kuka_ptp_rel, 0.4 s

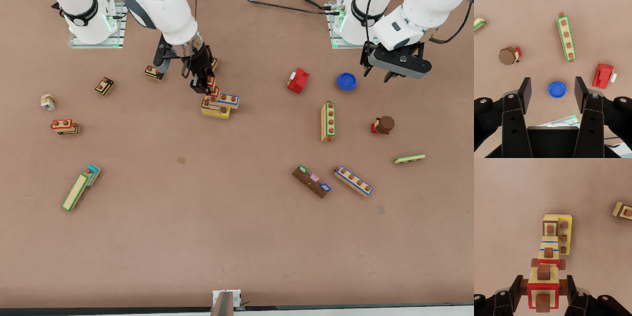R joints 38 5 13 -128 8 146 145, 361 -48 205, 5 23 -97, -98 19 -1, 54. L joints -72 -35 48 -133 27 106 -18, 414 405 332, 0 0 -100, -35 -94 -1, 52. Camera 885 16 1050, -32 2 -95, 1 100 2

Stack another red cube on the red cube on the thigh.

R: PTP_REL {A1 0.11, A2 0.73, A3 -0.06, A4 -0.12, A5 -0.30, A6 0.66, A7 0.21}
R: GRIP(13.3)
L: GRIP(51.5)
